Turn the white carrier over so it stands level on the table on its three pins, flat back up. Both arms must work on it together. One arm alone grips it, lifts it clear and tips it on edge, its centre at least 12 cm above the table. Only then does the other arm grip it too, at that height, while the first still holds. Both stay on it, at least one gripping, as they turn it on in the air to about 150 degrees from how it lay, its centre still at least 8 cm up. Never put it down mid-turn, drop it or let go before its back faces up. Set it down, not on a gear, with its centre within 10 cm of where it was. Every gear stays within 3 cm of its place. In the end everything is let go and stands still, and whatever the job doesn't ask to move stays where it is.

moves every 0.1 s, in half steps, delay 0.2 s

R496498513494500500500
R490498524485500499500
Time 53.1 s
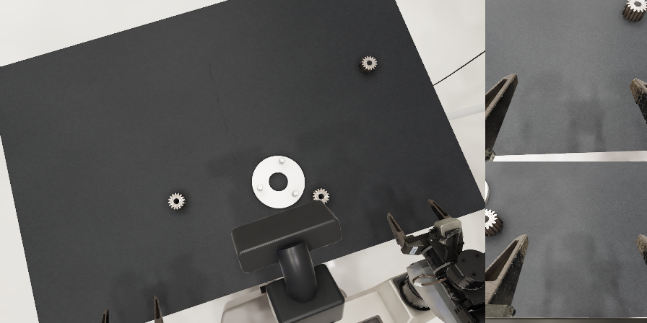C579 R599702262475548584596500528098 L445703209476549584597503525097

R479502544473500499500
R475508557466502499500
R467520561462502500500
R466530558465502499500
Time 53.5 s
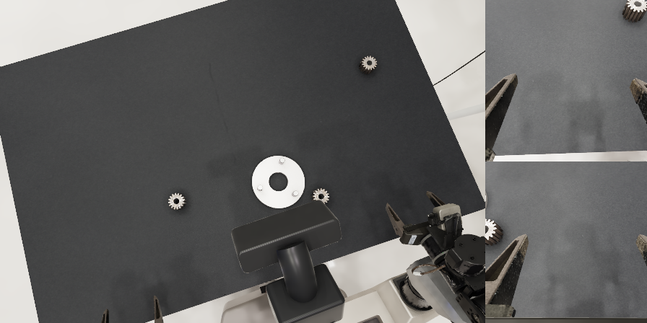C579 R597700270477556579597504525098 L445703209476549584597503525097

R474536559467508497500
R467538554469508498500
R460540550471506499492
R449542546473504499492
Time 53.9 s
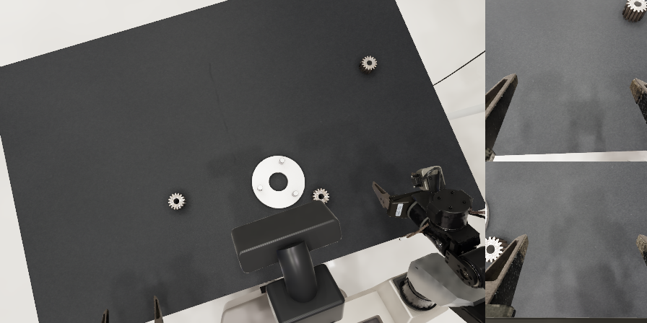C579 R591704281480571568598509519098 L445703209476549584597503525097

R447542539476506496491
R439540532478504497495
R435538523478504497493
R434534520480506496495
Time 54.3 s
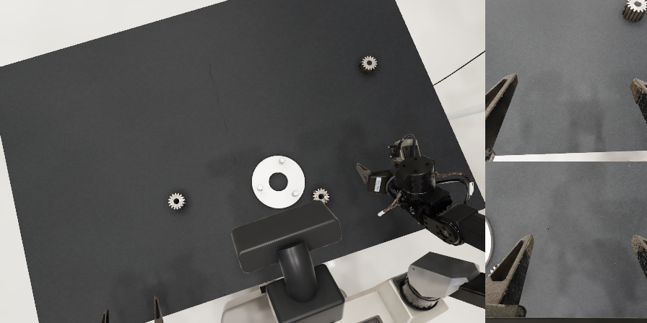C579 R580711291484580558599512511085 L445703209476549584597503525097

R430530513485506493494
R425526509487506494500
R423522502489506494494
R424516500494506494495
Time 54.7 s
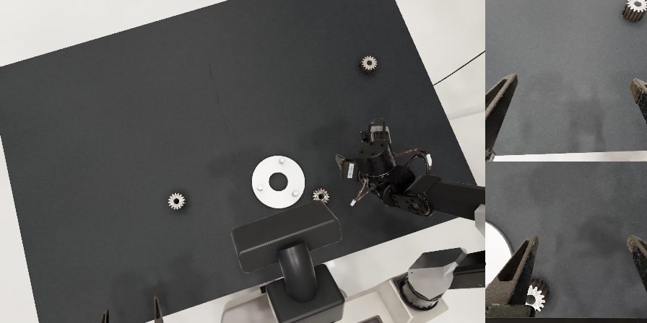C579 R567714295491585552599510501078 L445703209476549584597503525097

R422512493496504492493
R423510491498504493495
R422508487498506493494
R423506485501506492500
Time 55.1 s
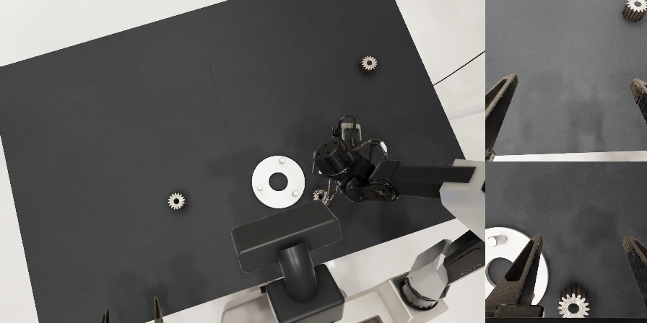C579 R555715295496585552600507495071 L445703209476549584597503525097

R422506482503504492495
R423506478504504493500
R426508475506506494500
R429510474506504494500
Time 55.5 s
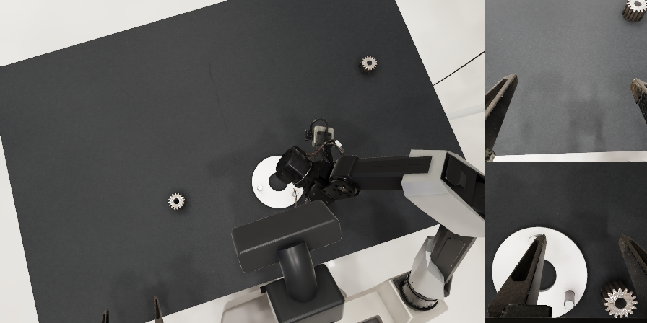C579 R542714293504583555599504487065 L445703209476549584597503525097

R435514474507502492500
R439514475507504492500
R445518475506502494500
R451518475506500494500
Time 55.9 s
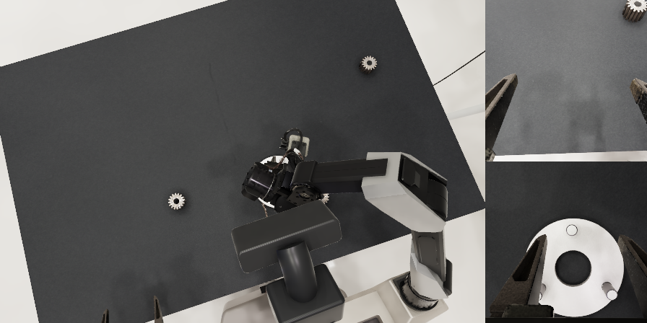C579 R529715290510579560598503480064 L445703209476549584597503525097

R471514480
R474514483501500496500
R478512484503502497500
R478510484
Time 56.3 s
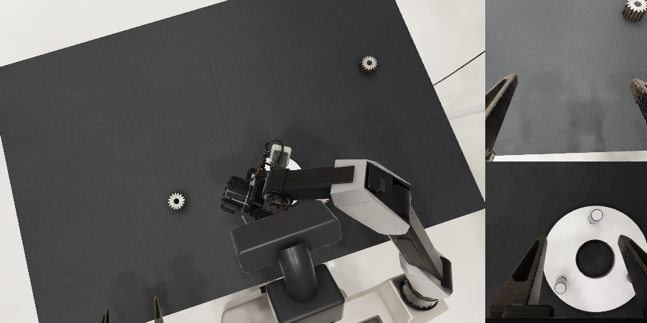C579 R524717288514577562597501477064 L445703209476549584597503525097

R480512483501498496500
R483508488503500499500
R484510486503498499500
R485510487503498497500
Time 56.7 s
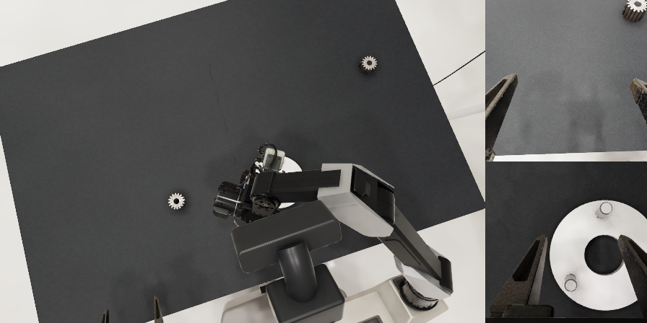C579 R521719287515576564597501476064 L445703209476549584597503525097

R486510485503500497500
R489506488
R493504489
R496500492
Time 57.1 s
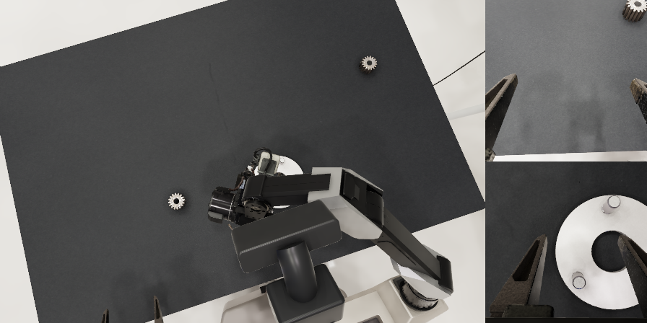C579 R519720286517574565597500474064 L445703209476549584597503525097

R496498492
R496498492
R496498492
R497500495
hold
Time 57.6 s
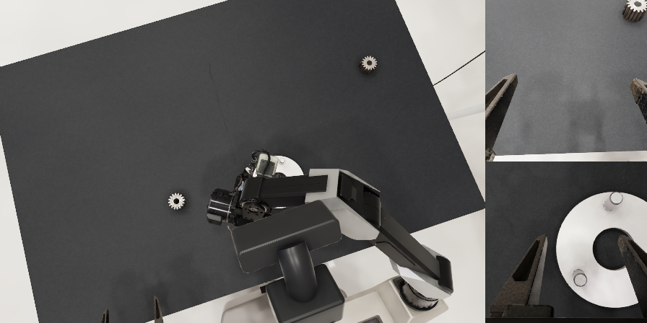C579 R519720285517574565597500475064 L445703209476549584597503525097

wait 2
R496516494
R492530493
R496542492
R501542496
